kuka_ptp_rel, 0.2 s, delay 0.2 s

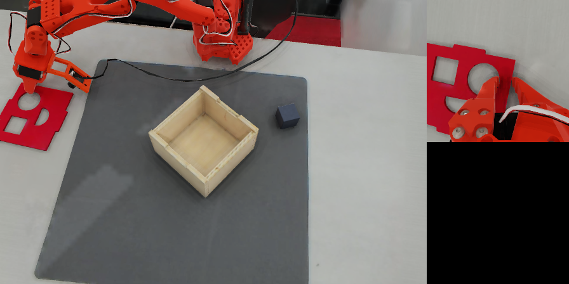R joints 71 59 -46 51 78, 121 -325 13, 16 -42 -89, -99 -11 -12, 14. Camera 422 40 533, -42 -6 -91, -13 99 0

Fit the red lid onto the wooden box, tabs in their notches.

PTP_REL {A1 -0.01, A2 -1.67, A3 -1.81, A4 3.63, A5 -0.07}
GRIP(0.0)
